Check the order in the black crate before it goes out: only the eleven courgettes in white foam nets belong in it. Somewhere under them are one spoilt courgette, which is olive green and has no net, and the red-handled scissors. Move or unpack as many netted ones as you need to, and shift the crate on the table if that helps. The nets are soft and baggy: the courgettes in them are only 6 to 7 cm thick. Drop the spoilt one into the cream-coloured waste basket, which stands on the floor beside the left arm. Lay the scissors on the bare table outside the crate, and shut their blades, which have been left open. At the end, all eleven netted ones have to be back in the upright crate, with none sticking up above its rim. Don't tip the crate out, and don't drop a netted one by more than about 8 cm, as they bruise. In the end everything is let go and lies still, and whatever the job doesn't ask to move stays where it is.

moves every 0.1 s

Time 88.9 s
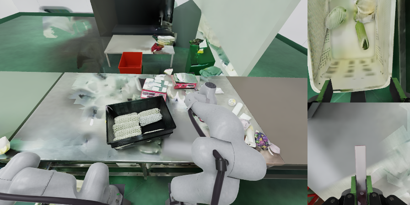C548 R593709409498599511557492582015e567607291 L309819282485599501508500600088e356657282

R528575494500512500490
R515585496500509501490
R504591498500507502490
R498594498501506503490
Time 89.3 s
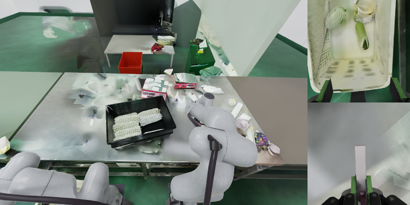C548 R600729408501599510562491578015e568609301 L309819282485599501508500600088e356657282

R497590498501504503490
R496585497501503503490
R496573498501502502490
R497563498501502502490
